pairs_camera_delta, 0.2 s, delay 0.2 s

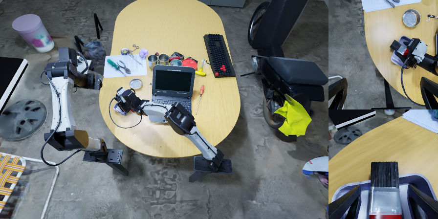R -270 -56 1088, -65 -20 73, 63 -67 38, 64. L -361 -125 836, 3 4 100, 100 8 -3, 98. Camera 987, 2 -47 -88

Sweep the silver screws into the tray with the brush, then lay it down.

R: position x=+0 y=+1 z=+3 rotation rx=-0.1 ry=-0.2 rz=+0.1 grip=-1 | L: position x=+0 y=+0 z=+0
